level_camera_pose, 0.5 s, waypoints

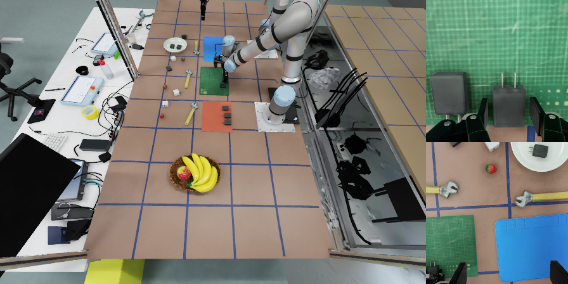R -45 679 1343, -4 100 3, 5 -3 100, 89. L 122 1000 1106, 0 100 0, 1 0 100, 49. Camera 1019, 3 88 48, 100 -3 0
R489670586496600503505497600089 L530750527500600500501500600049

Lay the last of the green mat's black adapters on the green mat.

R478679581496600503515498599058 L530737523500600500501500600053
